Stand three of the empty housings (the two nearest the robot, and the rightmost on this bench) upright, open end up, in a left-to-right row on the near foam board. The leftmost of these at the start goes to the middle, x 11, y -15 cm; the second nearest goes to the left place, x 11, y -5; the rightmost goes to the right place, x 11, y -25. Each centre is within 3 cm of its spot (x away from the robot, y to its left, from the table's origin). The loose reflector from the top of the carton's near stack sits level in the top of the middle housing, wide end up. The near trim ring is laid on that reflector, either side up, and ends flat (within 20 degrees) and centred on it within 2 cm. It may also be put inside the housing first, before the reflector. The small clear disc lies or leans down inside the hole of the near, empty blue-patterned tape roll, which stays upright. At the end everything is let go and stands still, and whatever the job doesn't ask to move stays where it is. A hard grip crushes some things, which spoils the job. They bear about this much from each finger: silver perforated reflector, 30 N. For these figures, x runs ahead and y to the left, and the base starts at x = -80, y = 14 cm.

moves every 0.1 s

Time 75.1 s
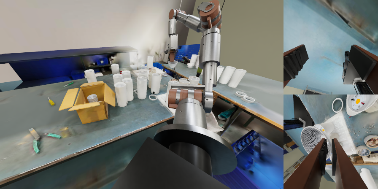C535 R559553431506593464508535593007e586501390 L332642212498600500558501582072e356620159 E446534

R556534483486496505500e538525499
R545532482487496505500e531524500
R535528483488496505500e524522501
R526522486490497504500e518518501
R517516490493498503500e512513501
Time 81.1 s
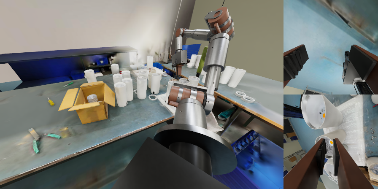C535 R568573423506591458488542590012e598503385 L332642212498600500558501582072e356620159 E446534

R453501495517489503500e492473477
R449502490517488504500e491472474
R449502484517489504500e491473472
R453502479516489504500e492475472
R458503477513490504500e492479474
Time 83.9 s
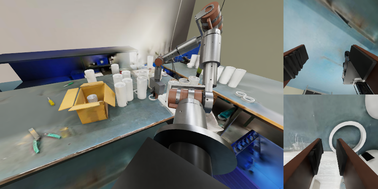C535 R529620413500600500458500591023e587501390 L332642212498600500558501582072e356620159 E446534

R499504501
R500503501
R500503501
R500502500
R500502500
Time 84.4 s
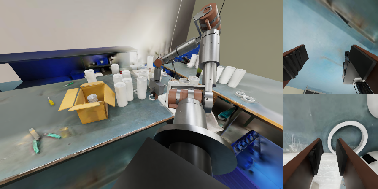C535 R528621414500600500458500591023e586502391 L332642212498600500558501582072e356620159 E446534

R500503500
R500503500
R500502500
R500502500
R500503500
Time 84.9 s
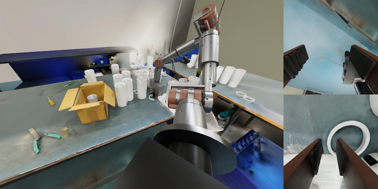C535 R528623414500600500458500591023e585502392 L332642212498600500558501582072e356620159 E446534

R500503500
R500502500
R500502500
R500503500
R500503500
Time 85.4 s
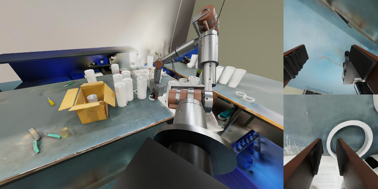C535 R528624414500600500458500591023e585503393 L332642212498600500558501582072e356620159 E446534

hold
hold
hold
hold
R500500500500500501484
R500500500500500501484
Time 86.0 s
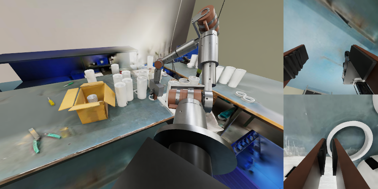C535 R528624414500600500459500591008e585503393 L332642212498600500558501582072e356620158 E446534

hold
hold
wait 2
R500489499
R501479498
R501466498
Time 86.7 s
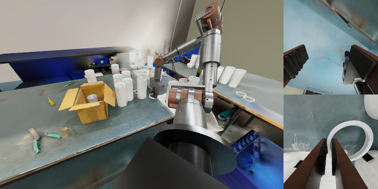C535 R529618413500600499458501591007e588501389 L332642212498600500558501582072e356620158 E446534

R501456497
R500450497
R501448496
R502447497
R503448498
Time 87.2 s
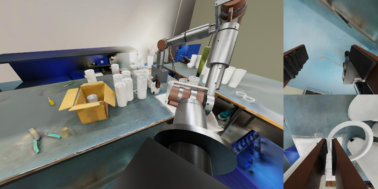C535 R531591410501600499458501591007e593492376 L332642212498600500558501582072e356620158 E446534

R504454498
R504459499
R504469499
R503478500e508505498
R501489500e507507503
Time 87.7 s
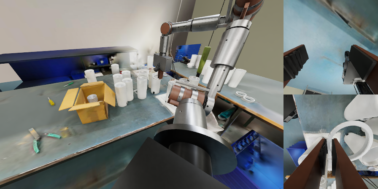C535 R533573410500600500458500591007e597490368 L332642212498600500558501582072e356620158 E446534

R498498501
R500500500
hold
R512497503501500499500e506501494
R542493508503500498500e524506480
R574491509504500498500e544516464
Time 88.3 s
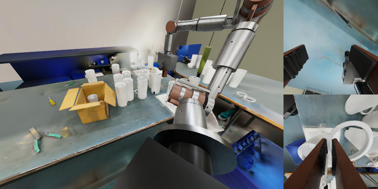C535 R546571412502600502458499591007e604493363 L332642212498600500558501582072e356620159 E446534

R593495503e556528454
R595505492499501502500e556537452
R579513485497502503500e545537460
R547512487498502503500e528527474
R517506494e511512490
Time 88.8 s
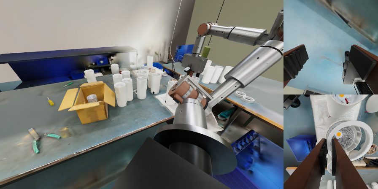C535 R584574408501600500459500591007e626507344 L332642212498600500558501582072e356620159 E446534

R503501499
hold
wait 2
R499503501502499501500
R498505502504499502500
R498505501505500503500
